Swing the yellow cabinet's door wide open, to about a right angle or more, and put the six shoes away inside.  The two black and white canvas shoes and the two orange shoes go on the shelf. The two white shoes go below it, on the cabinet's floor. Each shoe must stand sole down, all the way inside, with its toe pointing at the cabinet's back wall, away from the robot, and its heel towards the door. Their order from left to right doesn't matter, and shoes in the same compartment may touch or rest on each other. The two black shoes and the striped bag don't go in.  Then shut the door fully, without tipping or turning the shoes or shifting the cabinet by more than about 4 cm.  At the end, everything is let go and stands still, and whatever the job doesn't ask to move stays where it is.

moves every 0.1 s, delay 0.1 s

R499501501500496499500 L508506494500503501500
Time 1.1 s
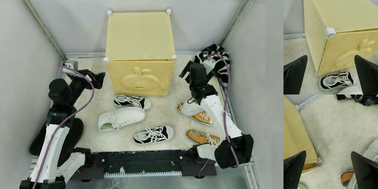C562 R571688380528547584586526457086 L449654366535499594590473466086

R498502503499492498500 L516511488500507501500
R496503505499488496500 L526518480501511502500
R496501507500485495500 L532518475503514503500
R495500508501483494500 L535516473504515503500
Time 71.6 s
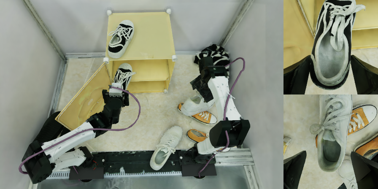C562 R583700357533592521549502413086 L470693360503517598600501497070

L511498539501498495490
L510496536502498495490
L508498539502498496490
L507499540502497497490
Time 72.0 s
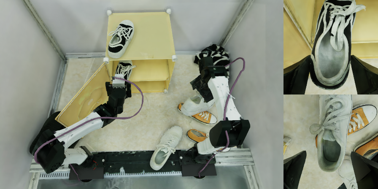C562 R583700357533592520549502413086 L472695373497518598600500503070

L507497533502498497490
L506503524500499497490
L503509513498500498490
L501513508497500498490
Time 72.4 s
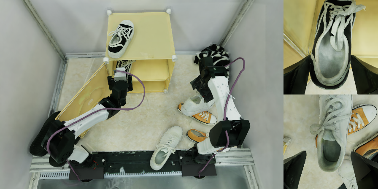C562 R583700357533592520549502413086 L472697383493519598600500507070

L500516507496499498490
L500513504497499498490
L501508502498500498490
L501508501498500498517
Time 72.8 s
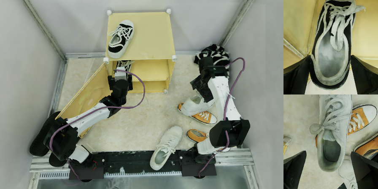C562 R583700357533592520549502413086 L472700384492520598600500508070

L501508501497501499517
L501509493498501499516
L499515483496502501500
R501506502498500500500 L497523467494503503500
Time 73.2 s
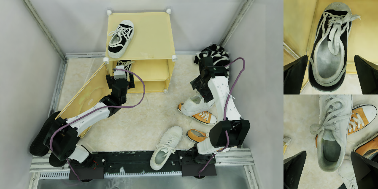C562 R583700357533592520549502413086 L473696386492517598599495509085

R501513504495499499500 L493528454493504505500
R502523504491498498500 L493531445492505506500
R502530503488498497500 L493532445492505507500
R501532499489498497500 L491534455491503507500
